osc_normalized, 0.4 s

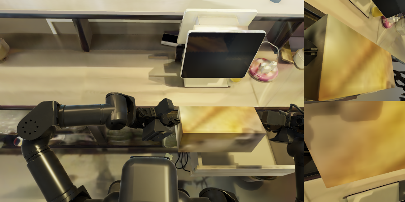R 360 -519 148, 43 23 -87, 90 -22 38, 0. L 365 -133 146, 19 -80 -57, -97 -23 -1, 0. Camera -2 2 958, 51 -3 -86, -1 -100 2

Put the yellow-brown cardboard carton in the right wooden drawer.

[-0.179, -0.592, -0.137, 0.028, 0.000, -0.004, 1.00, -0.162, -0.595, -0.105, -0.018, -0.002, -0.098, 1.00]
